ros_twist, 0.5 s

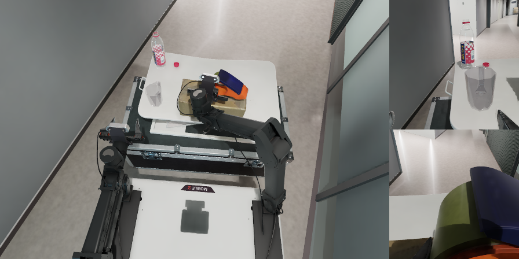R 451 -28 197, 96 -20 -18, -20 -98 2, 10. L 249 309 168, 100 3 3, 3 -100 -7, 88. Camera -187 5 935, 48 3 -88, 8 -100 1

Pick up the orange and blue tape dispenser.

right_twist: {linear: {x: -0.002, y: -0.002, z: -0.020}, angular: {x: 0.16, y: -0.05, z: 0.04}}
right_gripper: {position: 0.000}
left_twist: {linear: {x: 0.000, y: 0.000, z: 0.000}, angular: {x: 0.00, y: 0.00, z: 0.00}}
left_gripper: {position: 0.088}
